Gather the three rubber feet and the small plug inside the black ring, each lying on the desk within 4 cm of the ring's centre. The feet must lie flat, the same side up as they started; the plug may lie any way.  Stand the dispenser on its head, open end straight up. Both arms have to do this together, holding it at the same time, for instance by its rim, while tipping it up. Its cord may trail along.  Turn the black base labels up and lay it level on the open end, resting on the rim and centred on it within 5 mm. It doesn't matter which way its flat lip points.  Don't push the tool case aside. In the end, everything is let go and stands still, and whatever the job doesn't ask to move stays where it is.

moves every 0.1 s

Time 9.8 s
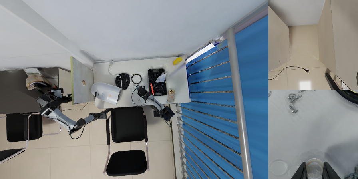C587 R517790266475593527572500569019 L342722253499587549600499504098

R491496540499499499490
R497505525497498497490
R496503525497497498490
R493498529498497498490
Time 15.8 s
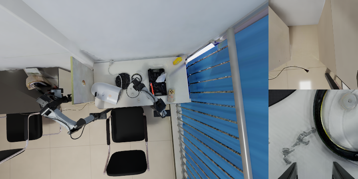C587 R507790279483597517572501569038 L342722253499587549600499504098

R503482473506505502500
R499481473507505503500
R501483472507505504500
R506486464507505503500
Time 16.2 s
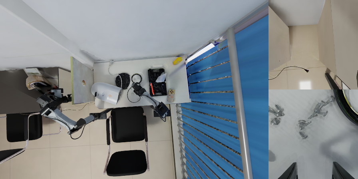C587 R509791267483597518573500568038 L342722253499587549600499504098

R503484473507505503500
R501484474507505504500
R501485473507506505500
R504488464506506504500
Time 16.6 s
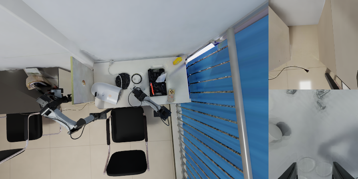C587 R511791255483596520574499567038 L342722253499587549600499504098

R502486472505505504500
R501486473505506504500
R502487472505507504500
R506490467505507503500
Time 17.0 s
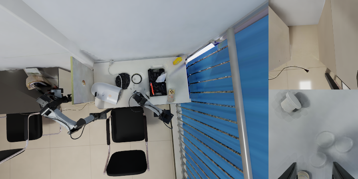C587 R512791244482596521575499566038 L342722253499587549600499504098

R503489472505506503500
R503490480505506503500
R504491486505506503500
R506493487504506503500
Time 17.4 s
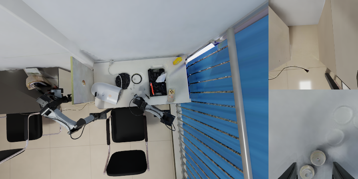C587 R513792235482596522576499565038 L342722253499587549600499504098

R505493488504505503500
R503492491505505503500
R502491494505504503500
R501492496505504503500
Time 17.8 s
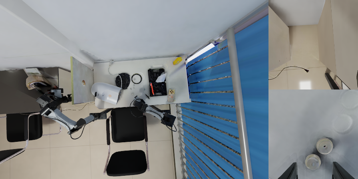C587 R514793231482596522577500564038 L342722253499587549600499504098

R502493498504504503500
R502495499504503502500
R502496498504503502500
R501494499505503502500
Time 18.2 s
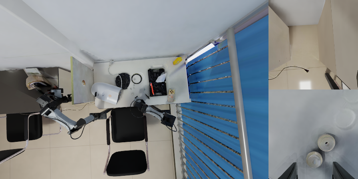C587 R515795229482596522578500563038 L342722253499587549600499504098

R501493500505503502500
R500491502504503502500
R500491503504502502500
R501491503504502502500
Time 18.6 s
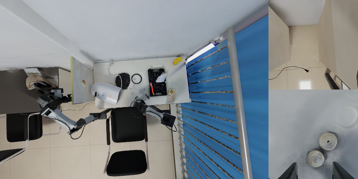C587 R514795229482596523578500563038 L342722253499587549600499504098

R501490503504502502500
R501491503504502502500
R501491503504502502500
R501491503504502502500
R501491503504502502500
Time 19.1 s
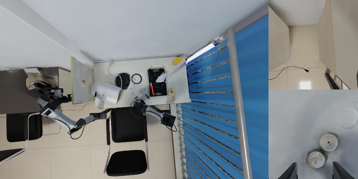C587 R514795229482596523578500563038 L342722253499587549600499504098

R502490503504502502500
R502491502504502501500
R502490502504502501500
R502490503504502501500
R502490503504502501500
R502490503504502501500
R502490503504502502500
R502490503504502501500
R502492502503502501500
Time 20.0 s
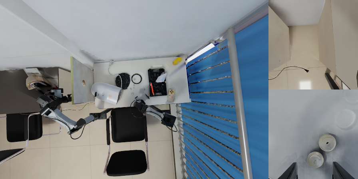C587 R514794230481595524578500563038 L342722253499587549600499504098

R502494501503502501500
R502494501
R502494501
R501494501
R501493501
R501493501
R501493501
R501496500
R501499499
R500503499
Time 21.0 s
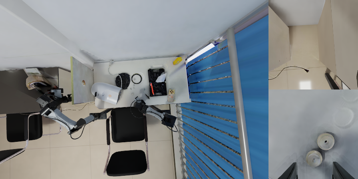C587 R515794229481595525578499562038 L342722253499587549600499504098

R500505500
R499506501
R499506501
R499507501
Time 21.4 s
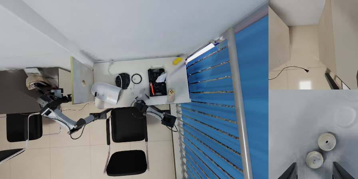C587 R515795229480595526579500562038 L342722253499587549600499504098

R500509501
R500509500
R501509500
R501509499
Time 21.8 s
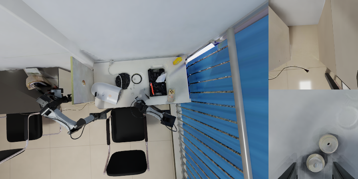C587 R514797229480594526579500562038 L342722253499587549600500504098

R502509499
R503510498
R502510498
R502509498
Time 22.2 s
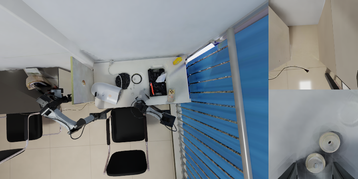C587 R515799229480594526579500562038 L342722253499587549600500504098

R502509499
R500500500500500500500
hold
hold
hold
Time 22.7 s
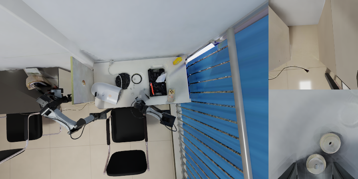C587 R515799229479594527579500562038 L342722253499587549600500504098

R500500499500500500462
R500501499500500500462
R501501499500500500482
R501501500500500500482
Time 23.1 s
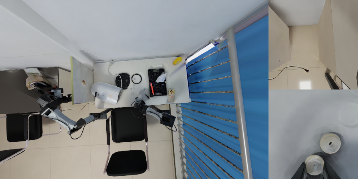C587 R515799229479594527579500562019 L342722253499587549600500504098

R501501500500500500482
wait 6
R500494500
R499489501
R498477508
R496466516499499499490
R492467530500498500490
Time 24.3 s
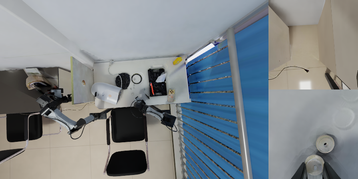C587 R514794232480594527579499561019 L342722253499587549600500504098

R493475539499496500490
R498487539499495498490
R500497538498493497490
R498502538497492497490
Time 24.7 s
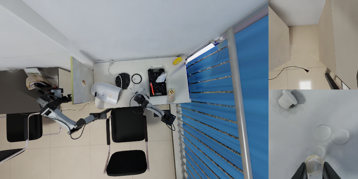C587 R514790245479594527579500561019 L342722253499587549600500504098

R496502540498492498490
R495500528498493499490
R493498528498492499490
R493498532498493498490
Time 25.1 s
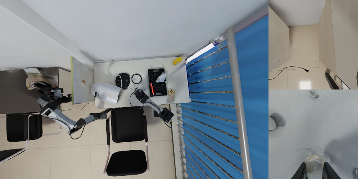C587 R513791256480595525577499564019 L342722253499587549600499504098

R492498541498493498490
R496499531498495498490
R496499528497494498490
R495498529496494498490
